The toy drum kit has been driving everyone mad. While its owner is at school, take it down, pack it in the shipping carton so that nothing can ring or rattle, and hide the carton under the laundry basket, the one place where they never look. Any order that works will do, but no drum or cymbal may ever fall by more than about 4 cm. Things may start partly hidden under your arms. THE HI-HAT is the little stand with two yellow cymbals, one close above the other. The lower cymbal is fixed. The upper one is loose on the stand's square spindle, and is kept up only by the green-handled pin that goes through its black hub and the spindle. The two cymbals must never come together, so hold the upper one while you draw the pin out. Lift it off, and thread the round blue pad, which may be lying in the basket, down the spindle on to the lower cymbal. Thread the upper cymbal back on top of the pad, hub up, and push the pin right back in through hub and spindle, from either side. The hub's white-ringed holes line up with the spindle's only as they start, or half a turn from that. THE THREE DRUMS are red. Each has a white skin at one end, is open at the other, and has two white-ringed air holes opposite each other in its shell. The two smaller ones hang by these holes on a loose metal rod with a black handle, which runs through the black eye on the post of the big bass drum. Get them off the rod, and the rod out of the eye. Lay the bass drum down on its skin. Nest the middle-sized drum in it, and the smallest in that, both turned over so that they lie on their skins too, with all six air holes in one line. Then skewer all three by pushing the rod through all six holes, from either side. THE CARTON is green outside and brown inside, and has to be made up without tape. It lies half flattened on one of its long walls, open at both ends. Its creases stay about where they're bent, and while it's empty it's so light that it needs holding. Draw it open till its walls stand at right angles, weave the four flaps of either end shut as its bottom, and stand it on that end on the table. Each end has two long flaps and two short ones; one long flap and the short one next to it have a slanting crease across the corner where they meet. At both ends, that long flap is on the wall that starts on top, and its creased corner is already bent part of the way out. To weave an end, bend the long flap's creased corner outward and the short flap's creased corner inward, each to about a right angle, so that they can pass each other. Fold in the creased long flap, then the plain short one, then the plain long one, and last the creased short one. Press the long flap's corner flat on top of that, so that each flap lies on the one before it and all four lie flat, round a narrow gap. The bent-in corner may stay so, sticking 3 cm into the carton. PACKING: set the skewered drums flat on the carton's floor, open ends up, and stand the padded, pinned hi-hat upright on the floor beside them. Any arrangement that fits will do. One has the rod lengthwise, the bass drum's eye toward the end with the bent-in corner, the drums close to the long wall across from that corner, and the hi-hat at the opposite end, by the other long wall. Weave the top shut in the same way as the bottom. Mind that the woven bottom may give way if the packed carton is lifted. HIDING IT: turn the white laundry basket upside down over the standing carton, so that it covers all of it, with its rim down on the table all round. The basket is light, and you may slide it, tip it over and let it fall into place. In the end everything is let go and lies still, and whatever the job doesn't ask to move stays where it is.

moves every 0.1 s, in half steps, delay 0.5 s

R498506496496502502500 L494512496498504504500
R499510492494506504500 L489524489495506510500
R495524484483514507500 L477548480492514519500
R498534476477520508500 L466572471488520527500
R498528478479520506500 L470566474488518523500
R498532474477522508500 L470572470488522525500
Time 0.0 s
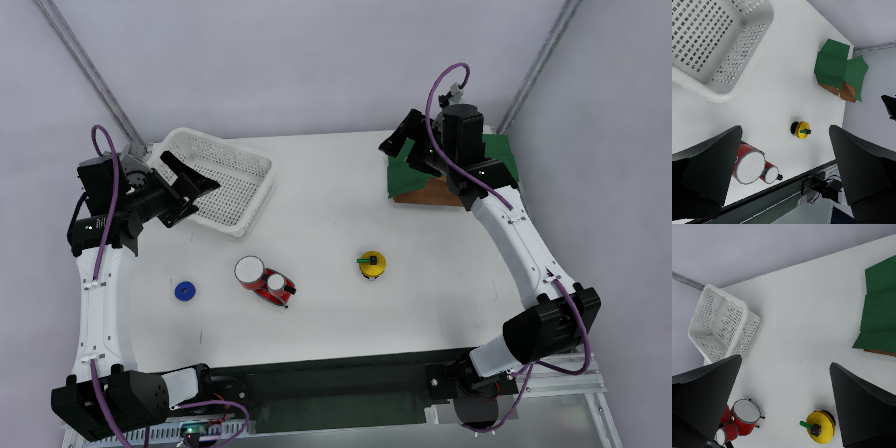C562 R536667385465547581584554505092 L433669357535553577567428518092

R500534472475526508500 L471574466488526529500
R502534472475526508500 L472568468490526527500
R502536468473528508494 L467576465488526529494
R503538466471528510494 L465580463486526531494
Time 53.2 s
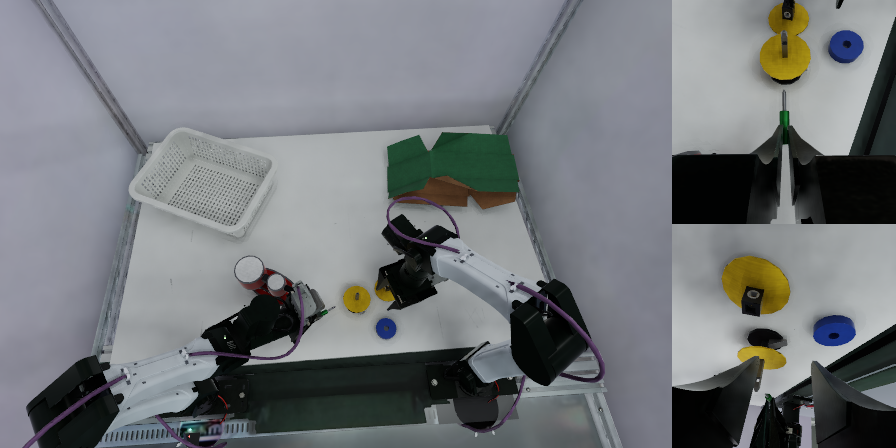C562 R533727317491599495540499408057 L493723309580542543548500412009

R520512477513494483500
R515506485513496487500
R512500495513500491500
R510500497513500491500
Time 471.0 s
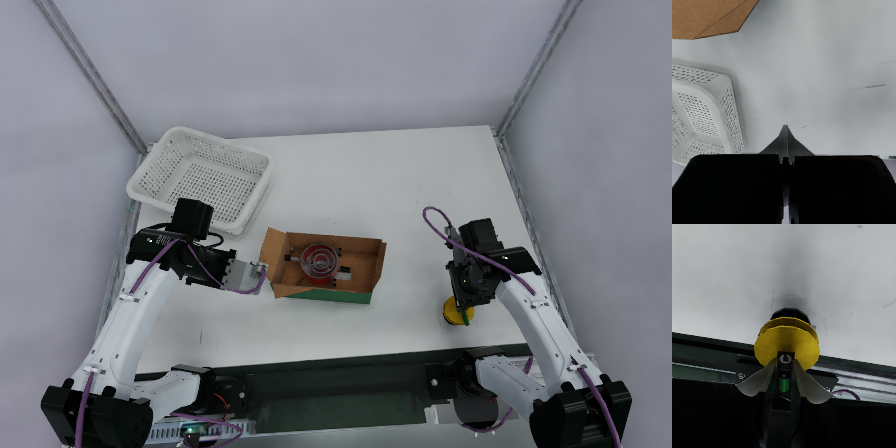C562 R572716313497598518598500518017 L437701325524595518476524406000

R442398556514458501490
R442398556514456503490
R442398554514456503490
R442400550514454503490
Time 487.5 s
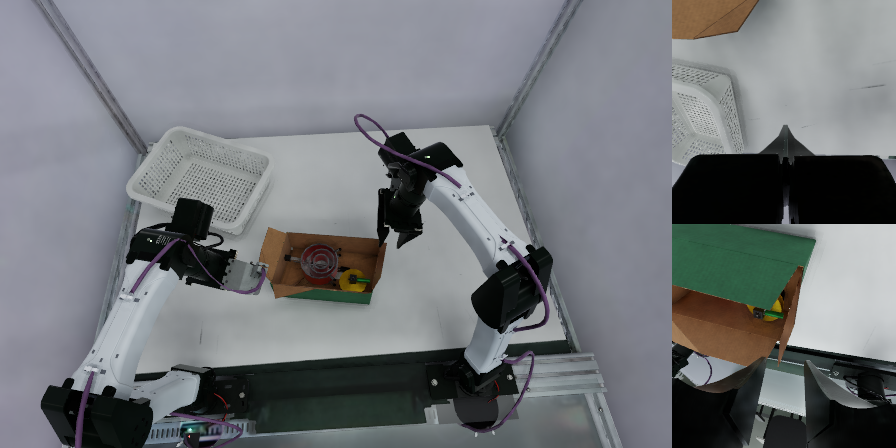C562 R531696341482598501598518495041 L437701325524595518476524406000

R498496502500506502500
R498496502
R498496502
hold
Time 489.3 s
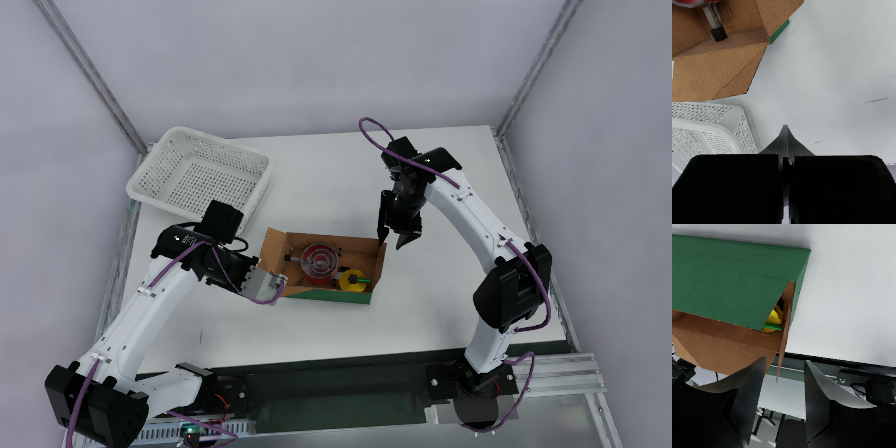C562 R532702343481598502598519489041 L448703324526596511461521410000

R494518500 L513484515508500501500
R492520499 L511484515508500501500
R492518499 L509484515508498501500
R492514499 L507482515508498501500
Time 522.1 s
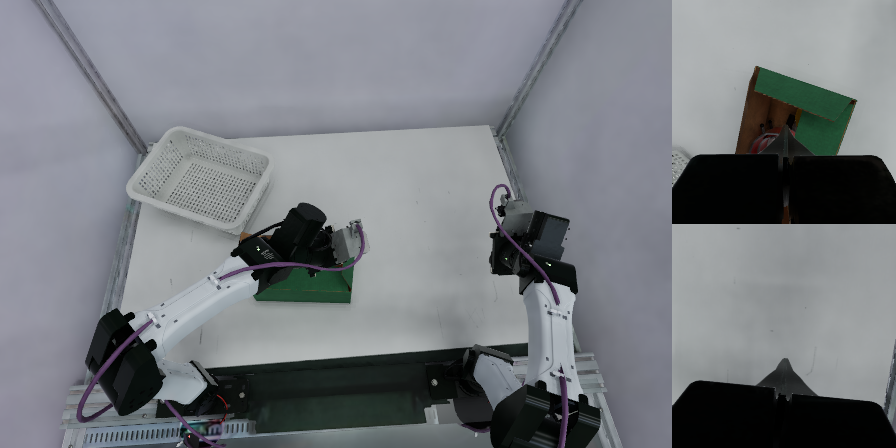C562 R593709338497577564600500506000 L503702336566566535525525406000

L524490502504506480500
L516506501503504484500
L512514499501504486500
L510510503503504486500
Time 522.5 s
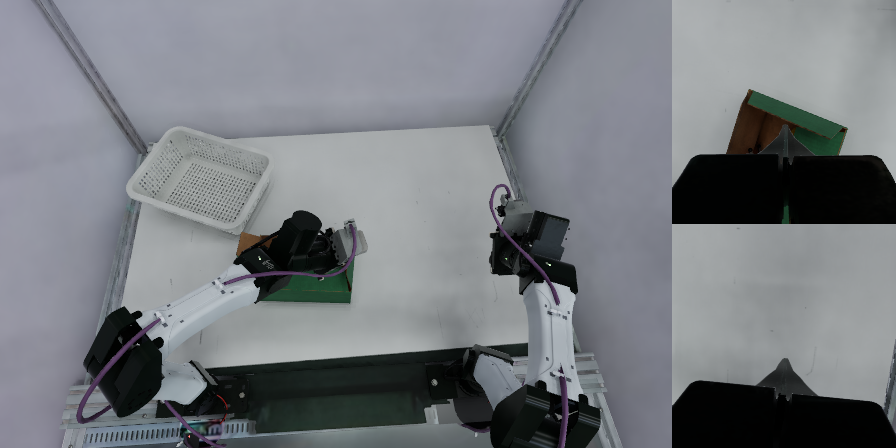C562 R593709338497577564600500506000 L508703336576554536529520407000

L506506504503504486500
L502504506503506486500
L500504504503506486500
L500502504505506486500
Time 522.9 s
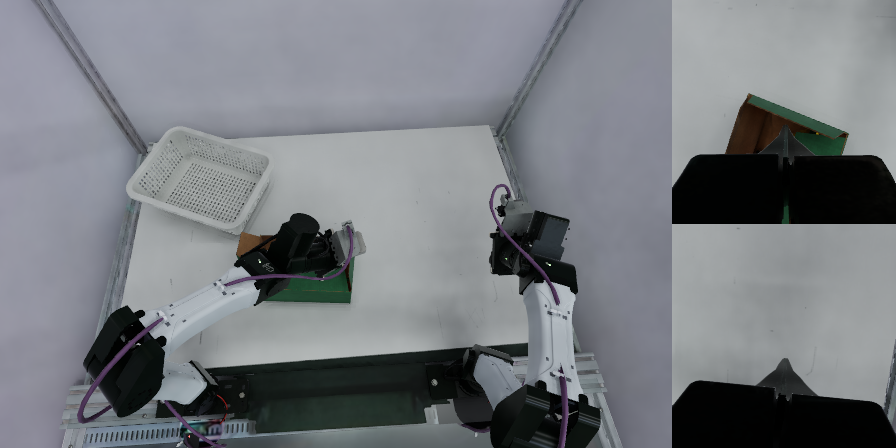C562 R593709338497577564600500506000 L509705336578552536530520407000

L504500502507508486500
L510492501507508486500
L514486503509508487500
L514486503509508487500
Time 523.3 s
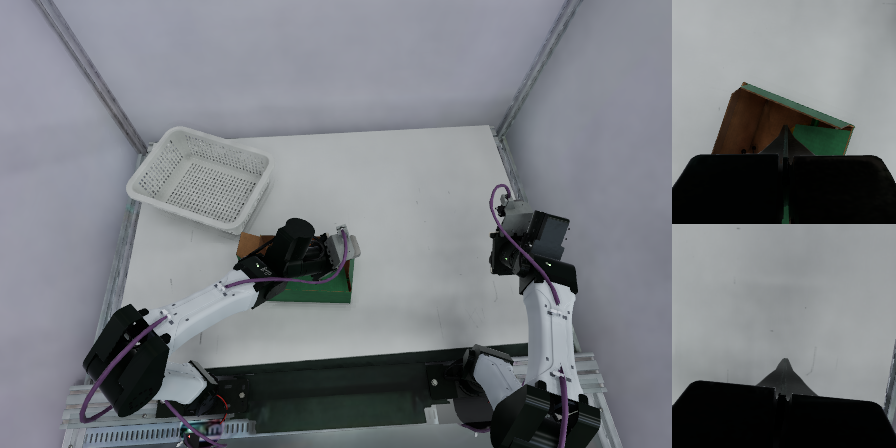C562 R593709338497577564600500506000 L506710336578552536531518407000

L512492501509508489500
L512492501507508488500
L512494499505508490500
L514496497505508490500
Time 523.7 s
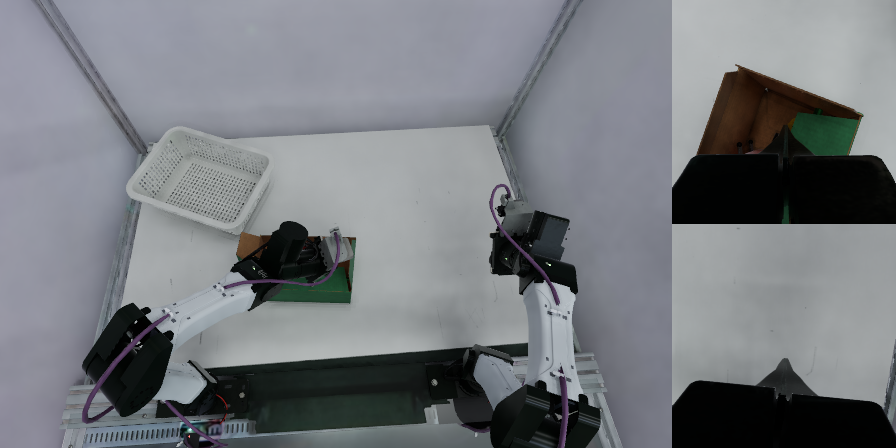C562 R593709338497577564600500506000 L503714336578552536532517407000

L514496497505508492500
L514496495505508492500
L514496495502508494500
L514496495502508494500
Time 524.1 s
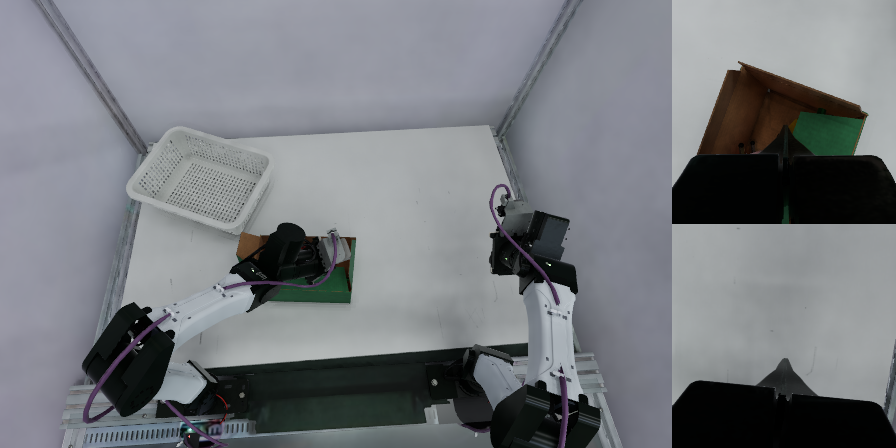C562 R593709338497577564600500506000 L503714337578550537532518407000

L514494495502508494500
L514496495502508494500
L514496495502508494500
L514496495502508494500
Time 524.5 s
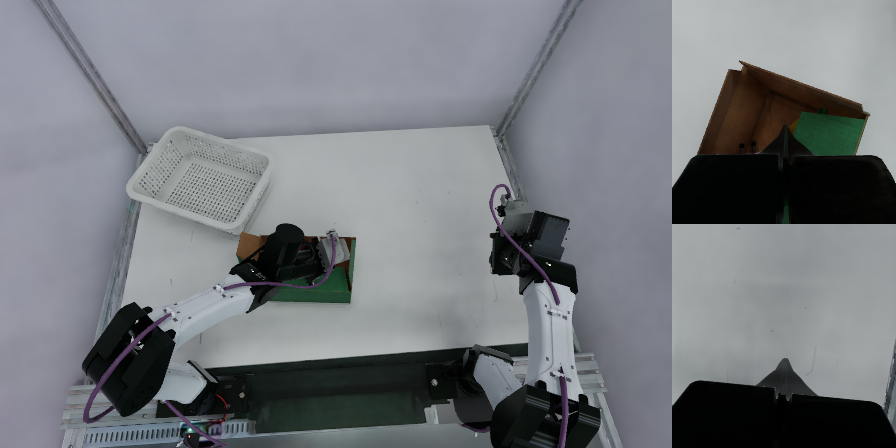C562 R593709338497577564600500506000 L503714337579549537532519407000

L514496495502508494500
L514496495502508494500
L512496495500508494500
L510496497500506496500
L508498499
L506500502
L506500502
L504500502
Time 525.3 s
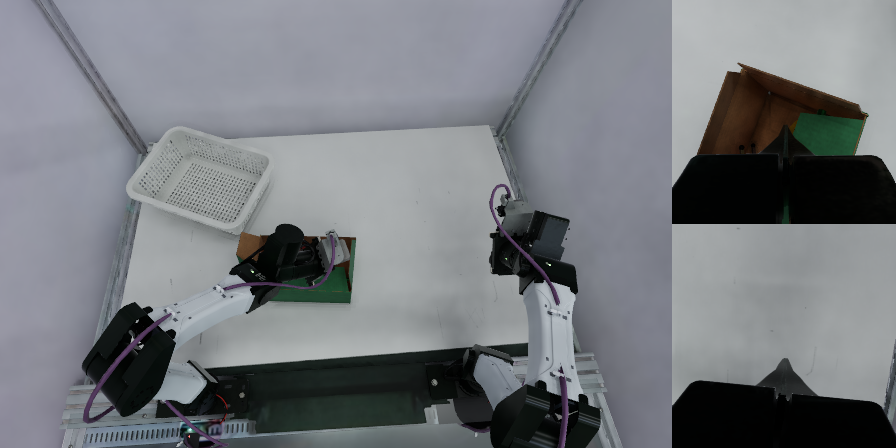C562 R593709338497577564600500506000 L503714337580548536531519407000

L504500502
L504500502
L504500502
L504500502
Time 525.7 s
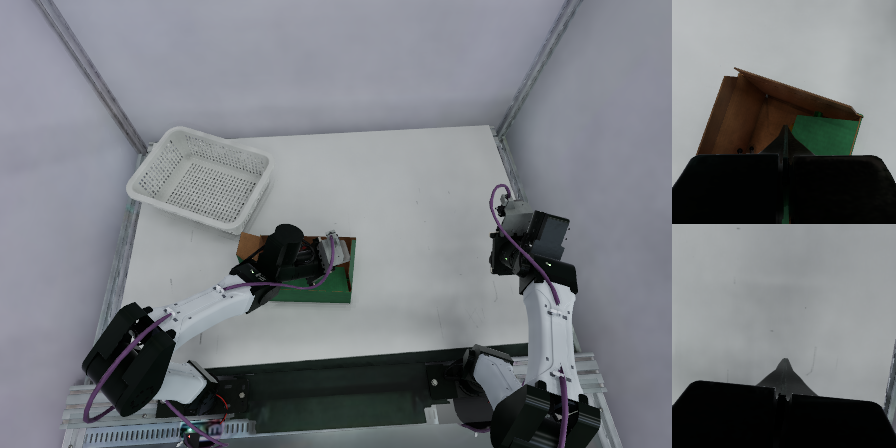C562 R593709338497577564600500506000 L504714336581547535530519406000

L504500502
L504500502
L504500502
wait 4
L496484502
L492470499
L486436499
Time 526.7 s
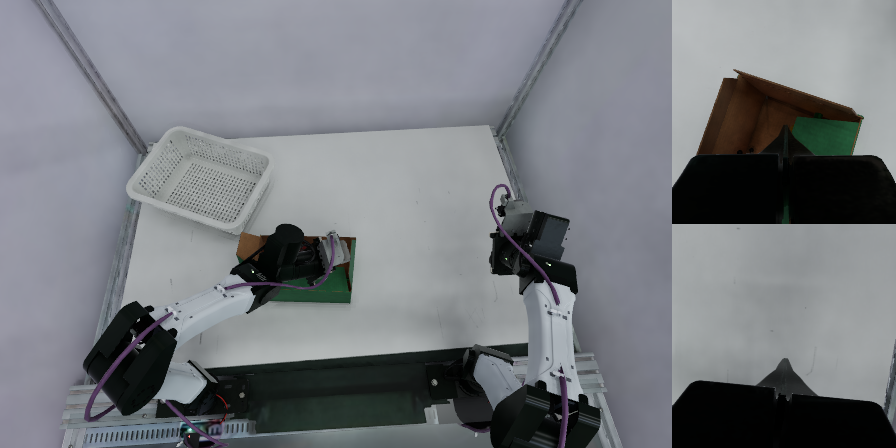C562 R593709338497577564600500506000 L504714337581546535529519406000

L482402495
L490374495
L502364494
L525402490
L541446485
L533484483494498506500
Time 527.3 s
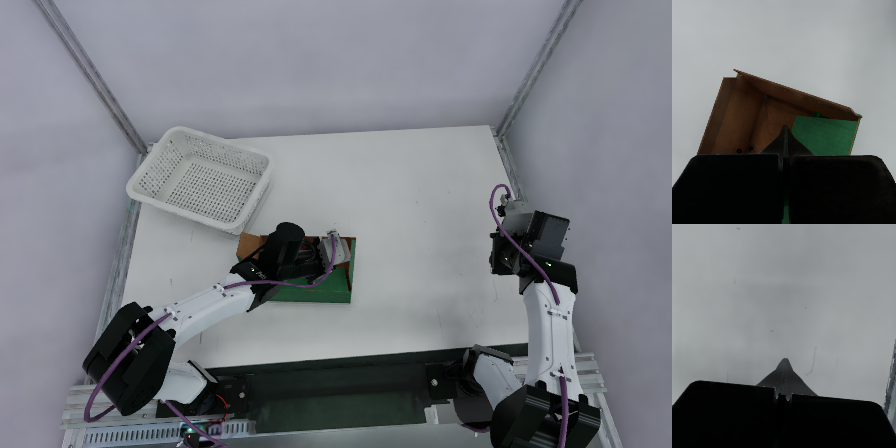C562 R593709338497577564600500506000 L504712336581548534529517406000

L537508487492496505500
L530516496492492505500
L534506503496490502500
L534496503498492500500
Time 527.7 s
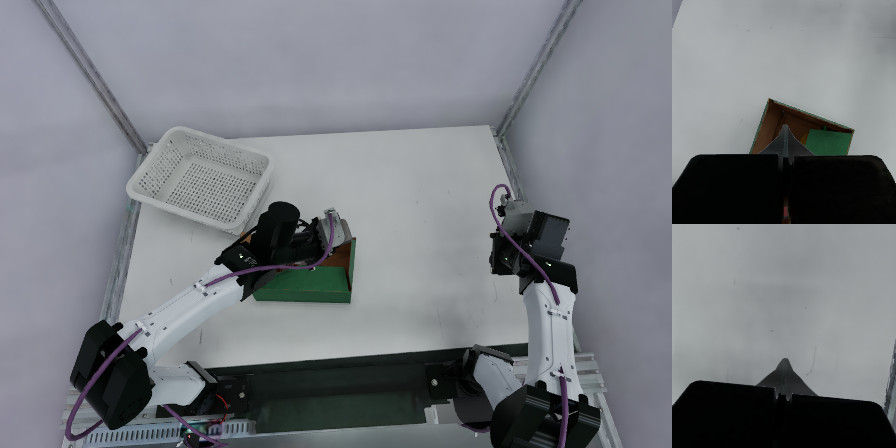C562 R593709338497577564600500506000 L506692338583543536530521407000

L526492506500492498500
L519490510502492494500
L515492509504492494500
L517492507504494494500
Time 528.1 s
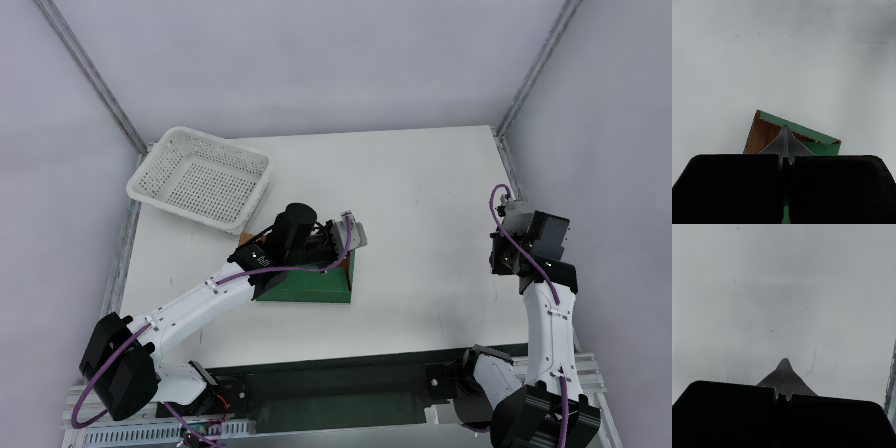C562 R593709338497577564600500506000 L512694336582547533527519406000

L514494503502494494500
L510504503502494496500
L506508502500494496500
L504508500
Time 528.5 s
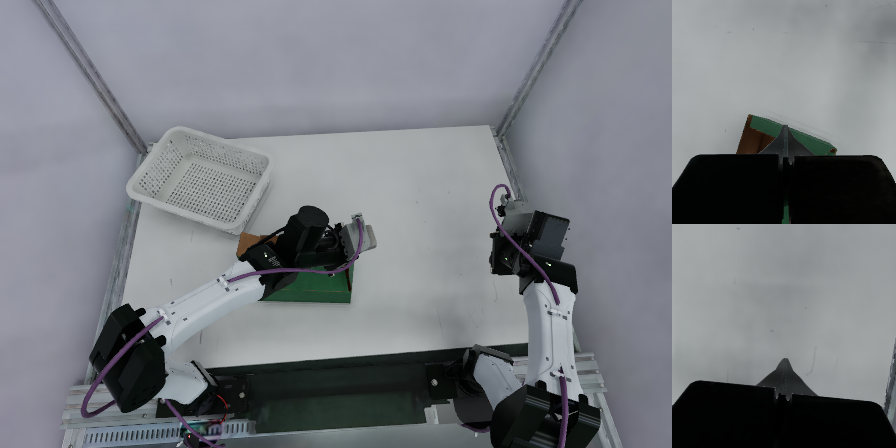C562 R593709338497577564600500506000 L515697336581549533527518406000

L502512498
L500512498
L500510496
L498510496
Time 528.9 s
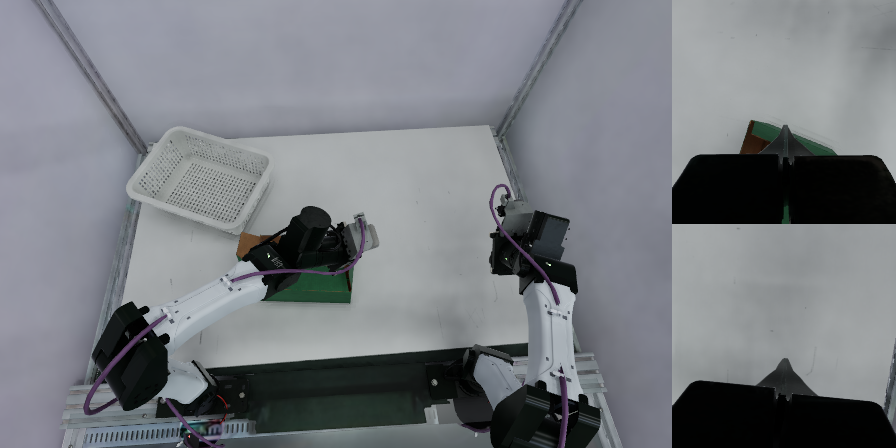C562 R593709338497577564600500506000 L517696336582546534528519406000

L498510496
L498510496
L498510496
L498510496
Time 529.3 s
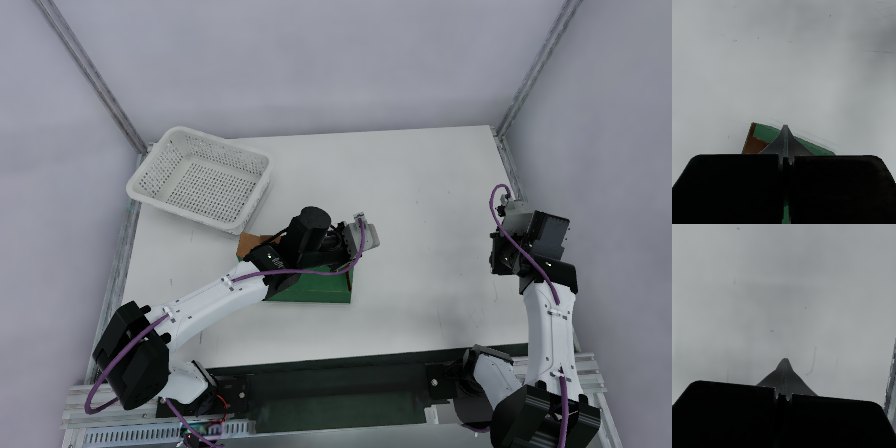C562 R593709338497577564600500506000 L517696337582545535529519406000

L498510496
L498510496
L498510496
L500508496
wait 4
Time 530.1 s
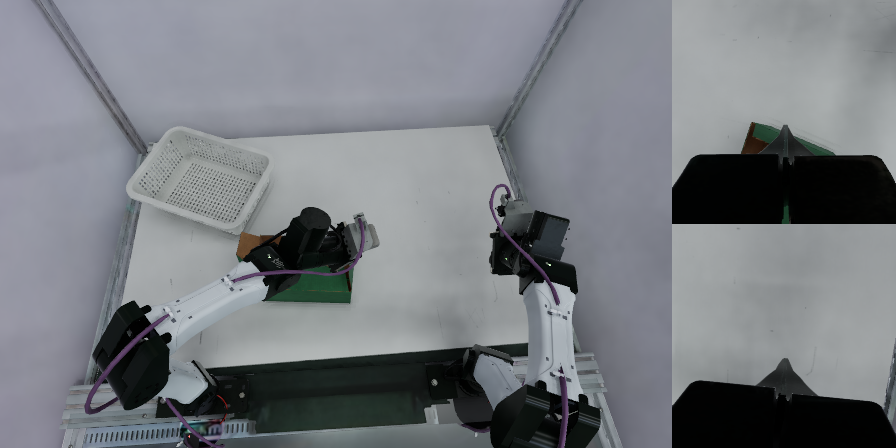C562 R593709338497577564600500506000 L517697337582546535529519406000

L500504500
L500508500
L500518498
L500524498
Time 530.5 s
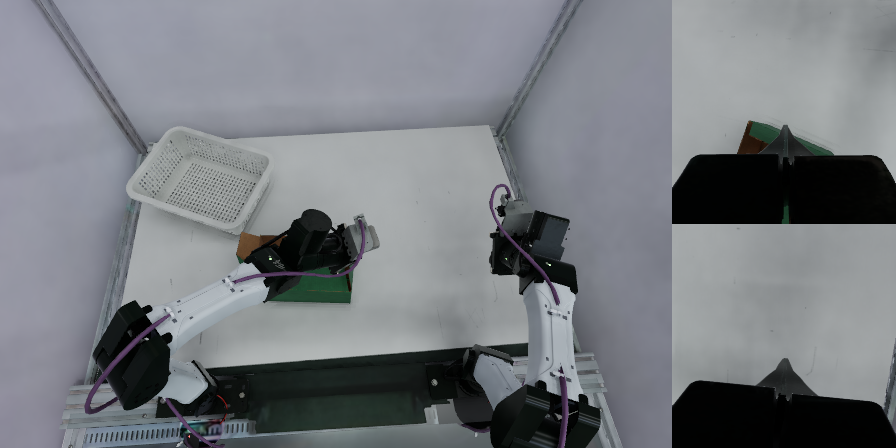C562 R593709338497577564600500506000 L517698336582546535530518406000

L500528498
L498528500
L492524503
L486518503
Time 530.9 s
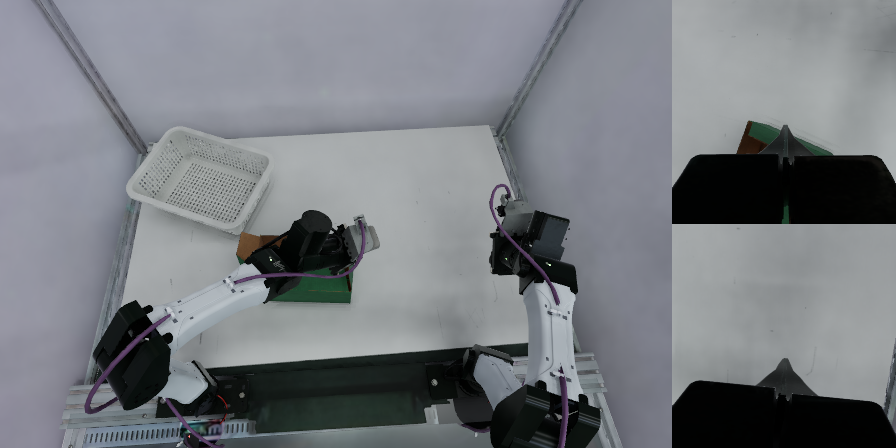C562 R593709338497577564600500506000 L517698336581546536531518407000

L480516504
L472518504
L466518503
L461512505
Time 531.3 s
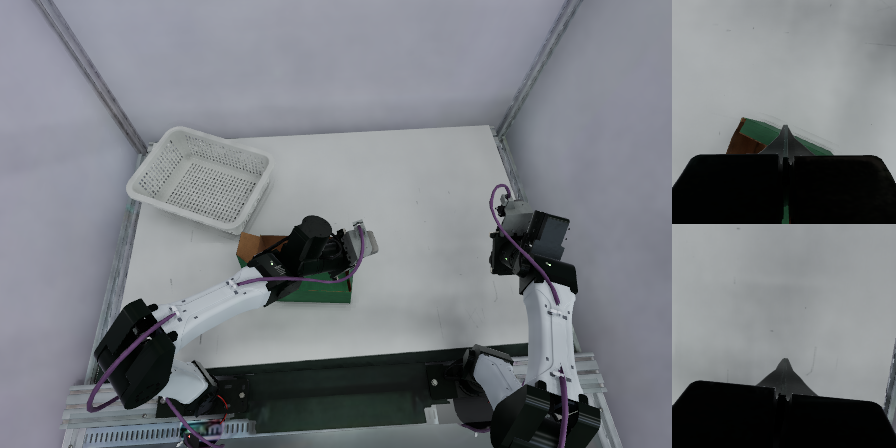C562 R593709338497577564600500506000 L517703335581546535530518407000

L461506505
L466500501504504498500
L470498502506506498500
L470500504506506498500
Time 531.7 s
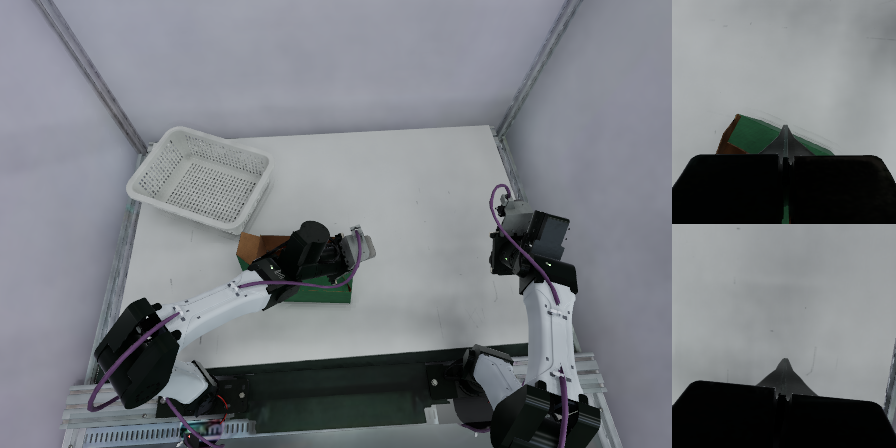C562 R593709338497577564600500506000 L515706335581546536531518407000

L472500504506506498500
L474500504506504498500
L476500504506504498500
L476504504
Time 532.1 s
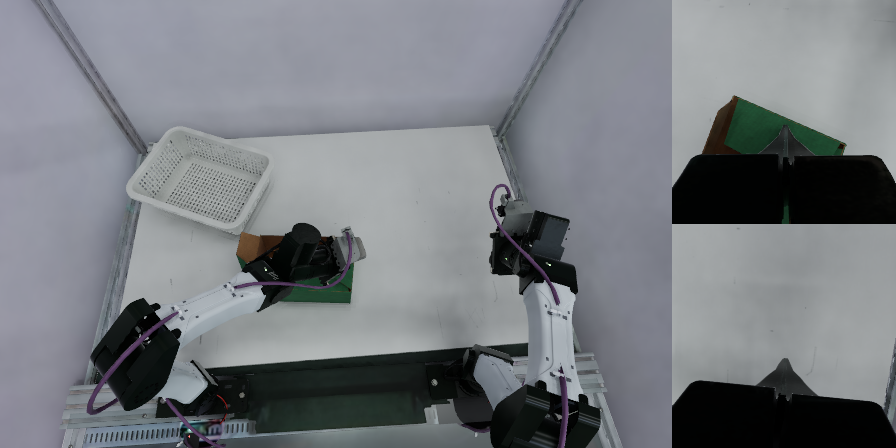C562 R593709338497577564600500506000 L511711335580548536532516407000

L474508504
L472510504
L472512504
L474512504
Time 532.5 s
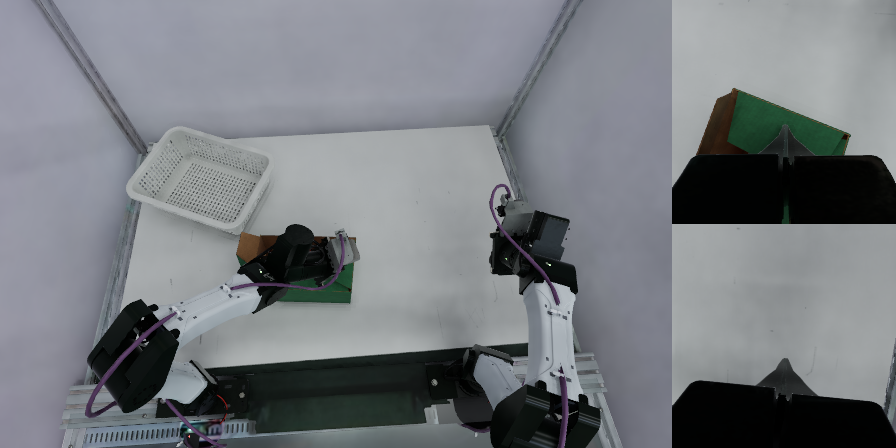C562 R593709338497577564600500506000 L508712335581546535531517406000

L474512502502500506500
L476512502501498508500
L476512502499498508500
L476512502499498508500
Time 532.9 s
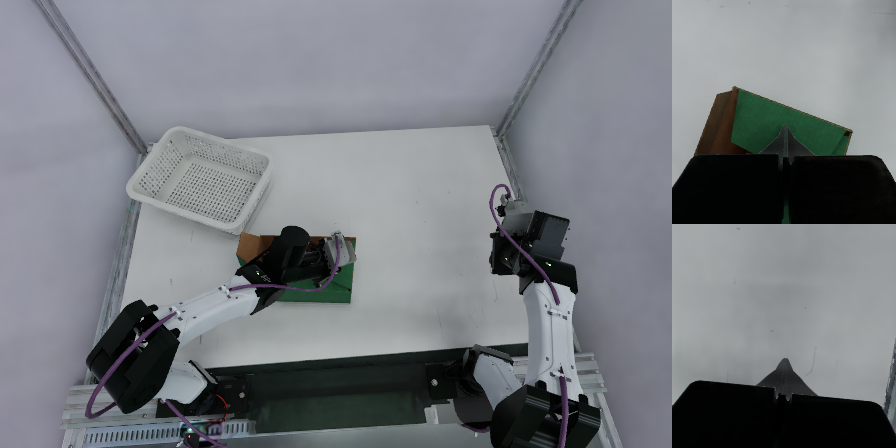C562 R593709338497577564600500506000 L508713335583544534530517406000

L476512502499498508500
L476512502499498508500
L476512502499498508500
L476512502499498508500
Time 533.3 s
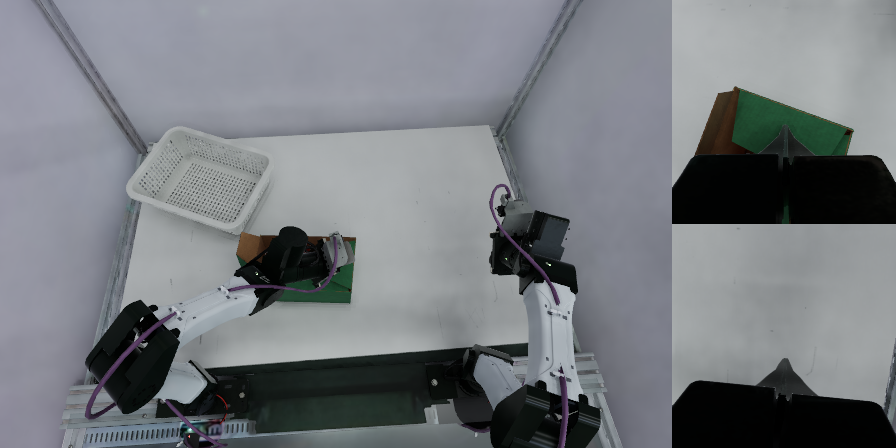C562 R593709338497577564600500506000 L507712335583543534529518406000

L478512502499498508500
L482512501497498508500
L490512497498500506500
L494510496
L494510496
L494510496
L494510496
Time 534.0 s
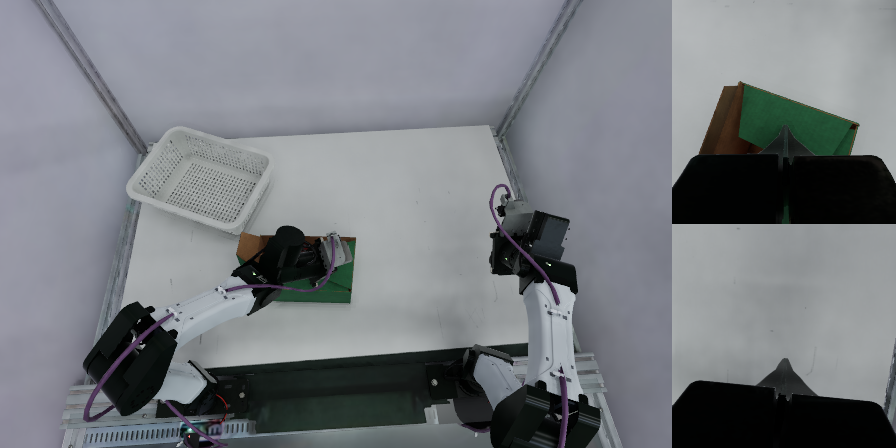C562 R593709338497577564600500506000 L505713336583544536530519407000

L494510496
L494510496
L494510496
L496508496
L498504498
L500502498
hold
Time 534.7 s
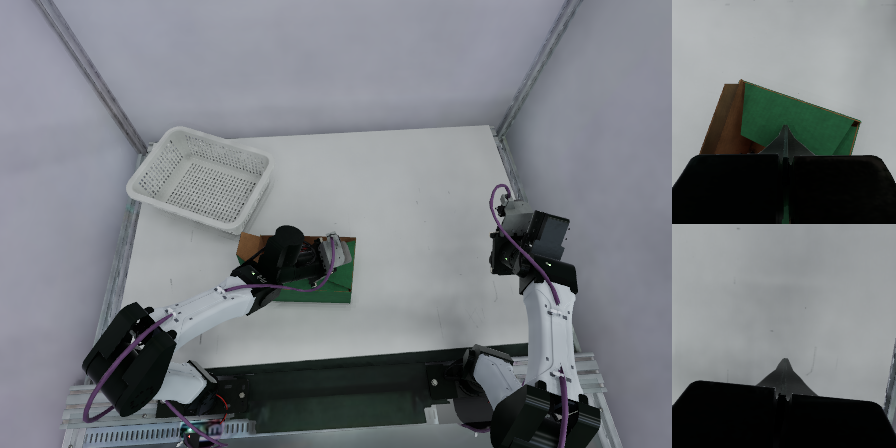C562 R593709338497577564600500506000 L505713336582544536530520407000

hold
hold
L500488498502496504500
L498476496503494510500
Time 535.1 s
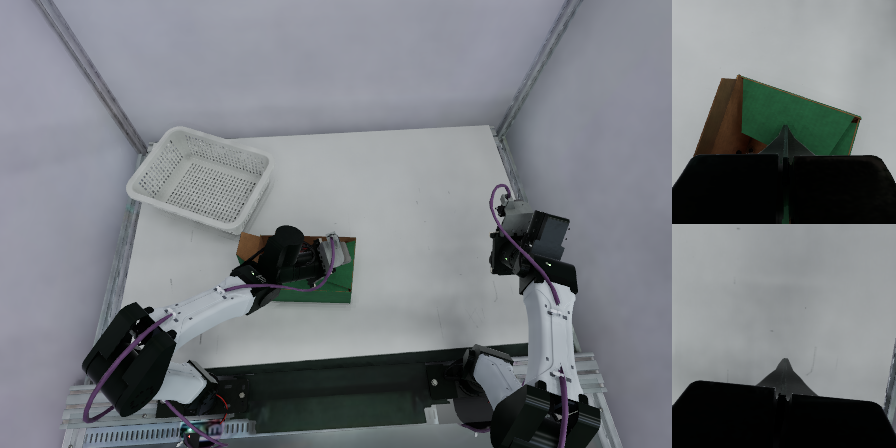C562 R593709338497577564600500506000 L504714336582546535530519406000

L496448496508488521500
L498418500516484529500
L500398506523482534500
L493388514529480536500
L480402521533478537500
L472416524533476541500
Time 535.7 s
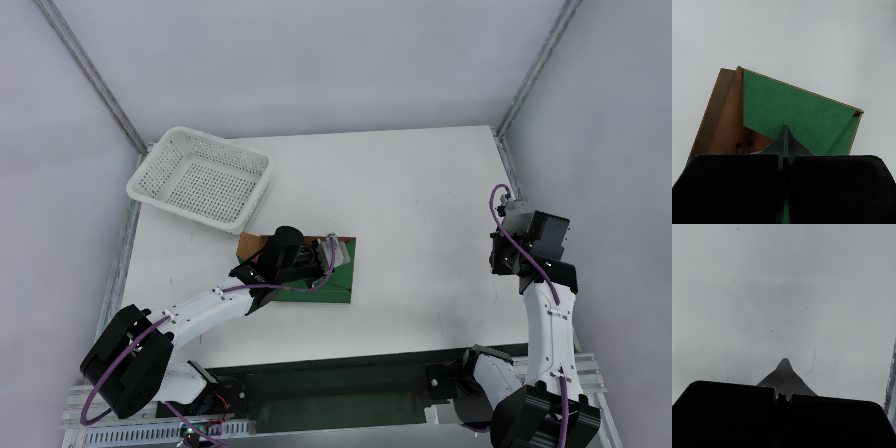C562 R593709338497577564600500506000 L502715336578550537532519407000

L469426532533476539500
L471426540535478537500
L475440566536480531500
L480458581532484529500
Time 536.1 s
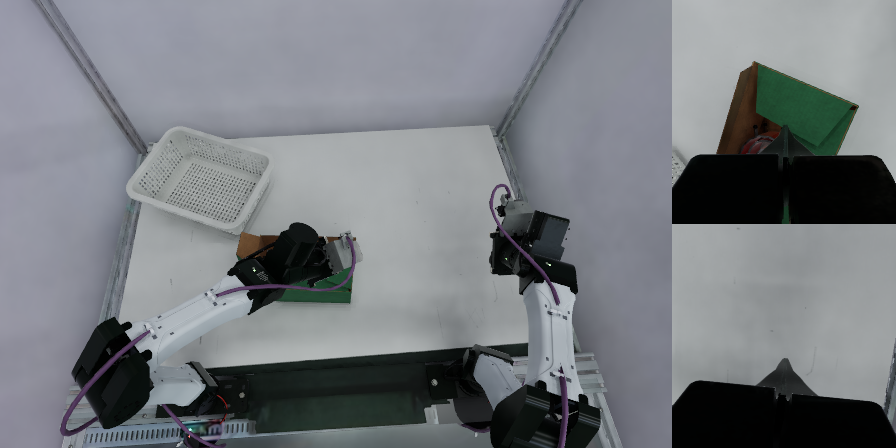C562 R593709338497577564600500506000 L501705335565561546533532411000

L493470572525490518500
L499474570523492512500
L503470568524492506500
L509466569526494502500
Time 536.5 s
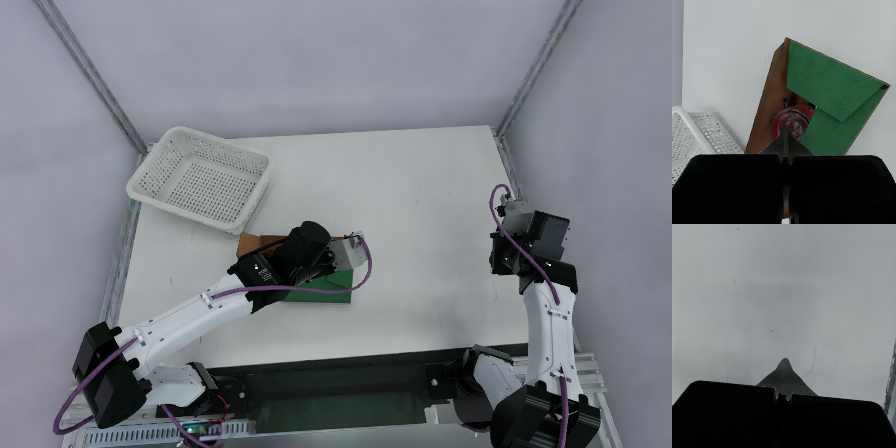C562 R593709338497577564600500506000 L494697337546566559533549419000

L519462564524496496500
L524464554523498492500
L529466546521498488500
L531472540521498486500
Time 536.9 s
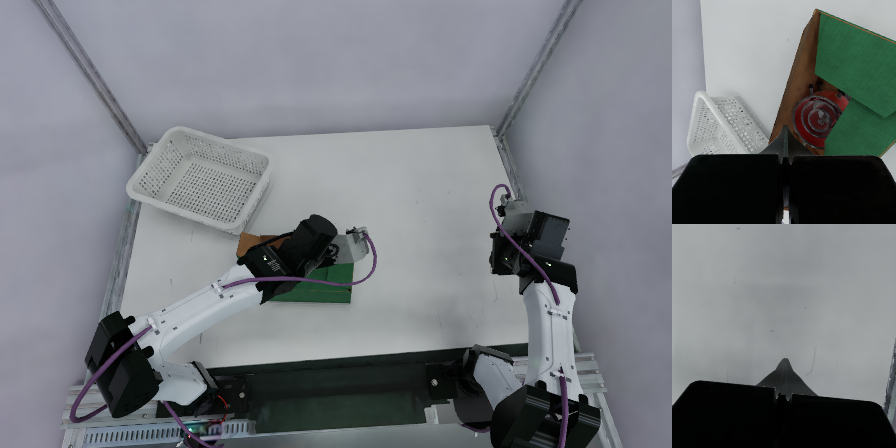C562 R593709338497577564600500506000 L489699344532569565527559424000

L529478538519498487500
L525484534517498487500
L524492530513498489500
L522496526513498489500
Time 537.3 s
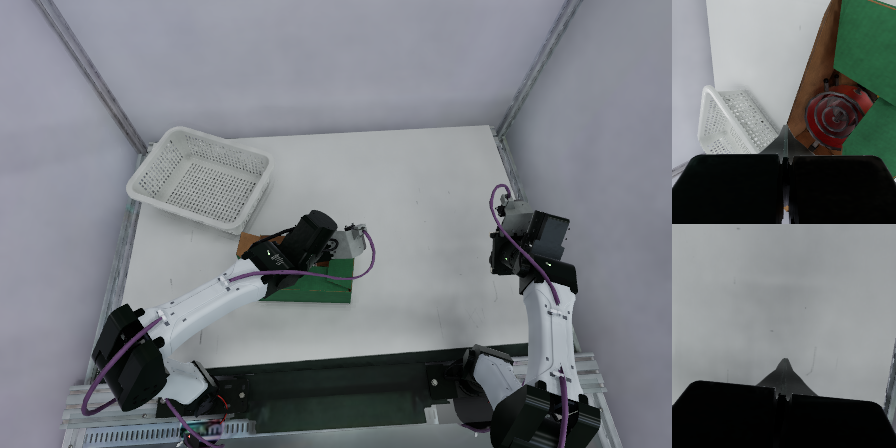C562 R593709338497577564600500506000 L487701349527568568524563427000

L524496526511500489500
L524490524511500489500
L524484524511500489500
L526480524511500489500
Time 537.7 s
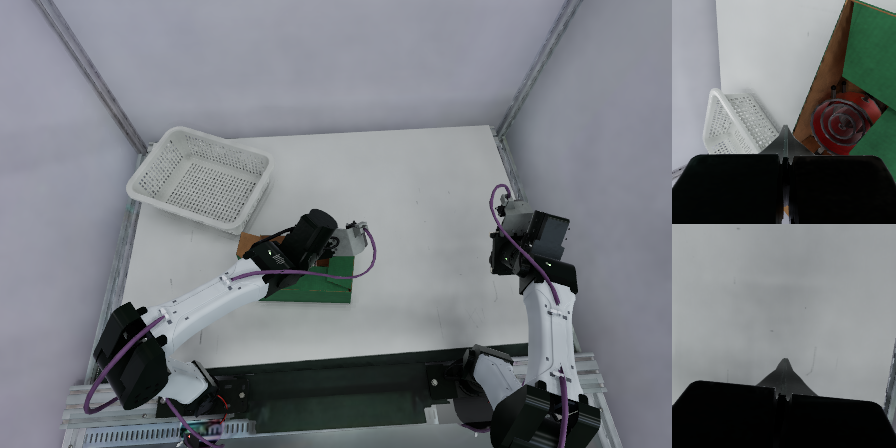C562 R593709338497577564600500506000 L488701351528566570525566429000

L526480522511500489500
L526480522511500489500
L526480522511500489500
L526480522511500489500
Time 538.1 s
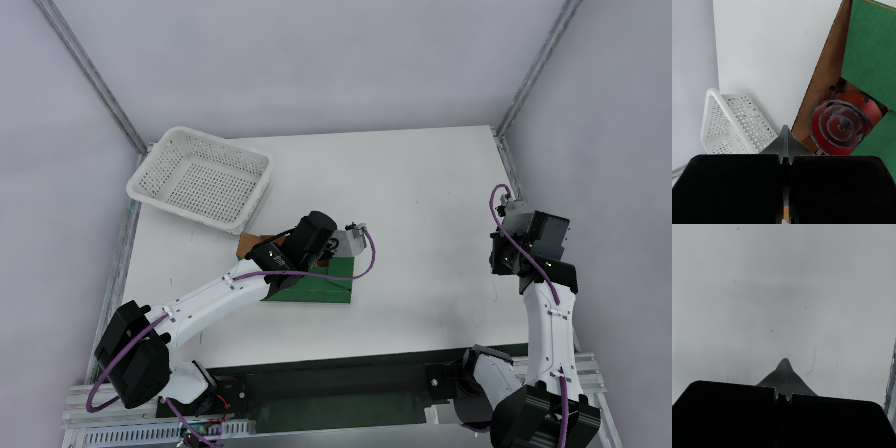C562 R593709338497577564600500506000 L487703351527566570525566429000

L526480522511500489500
L525480520511500489500
L519478517511500489500
L515478513509500491500
L511480509507500492500
L508484507504500494500
L508484505504500496500
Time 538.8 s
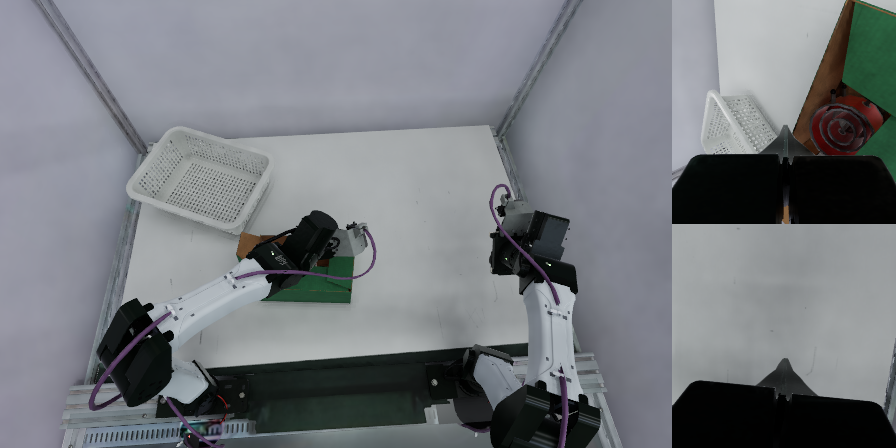C562 R593709338497577564600500506000 L488703352528565571526566429000

L508486505504500496500
L508486505504500496500
L508486505504500496500
L508486505504500496500
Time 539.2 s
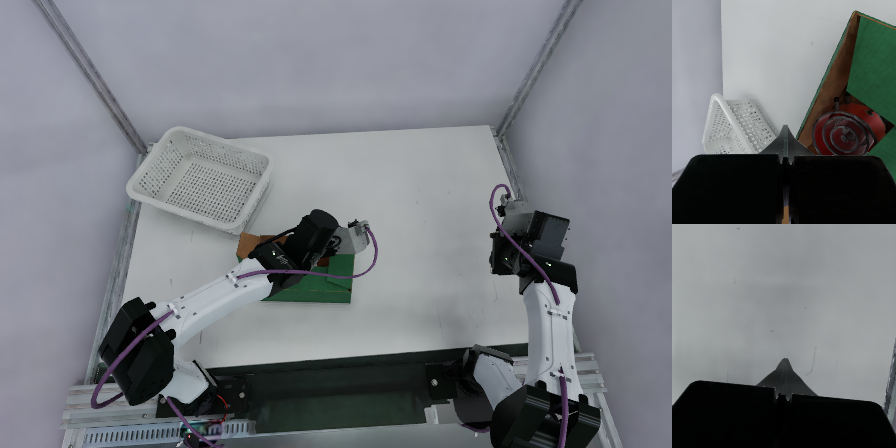C562 R593709338497577564600500506000 L490703353529563572527567431000

L508484505504500496500
L506486504504500496500
L506486504
L506486504
L504488504
L504488504
L504488504
L508492507
L509496509
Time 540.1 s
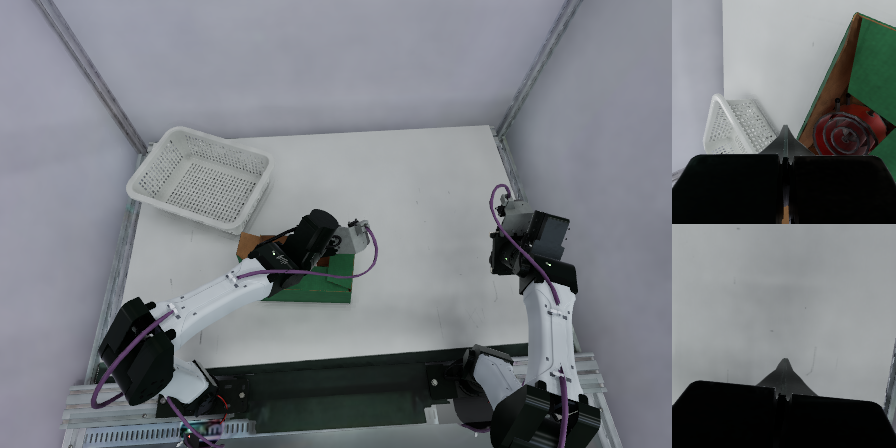C562 R593709338497577564600500506000 L490702354529562573527567431000

L509506511
L511514511502502498500
L508520507
L504526500
L501532488
L498536480
L496534474
L496532470
